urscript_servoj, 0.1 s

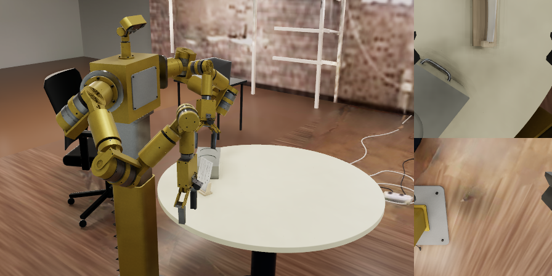R joints -48 40 86 -100 57 135 27, 429 -466 120, 0 0 -100, 1 -100 0, 91. L joints 14 95 -29 -100 -68 106 -76, 307 20 173, 7 -33 -94, -55 -80 24, 91. Camera 942 -1676 890, -32 88 -34, 94 34 0
servoj([-0.8425, 0.7061, 1.5053, -1.7415, 0.9952, 2.3599, 0.4791]) # right
rq_move(0) # right
servoj([0.2484, 1.6591, -0.5051, -1.7401, -1.1836, 1.8532, -1.3281]) # left
rq_move(0) # left

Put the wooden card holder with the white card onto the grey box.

servoj([0.2578, 1.6603, -0.4980, -1.7442, -1.1751, 1.8505, -1.3313]) # left
rq_move(93) # left
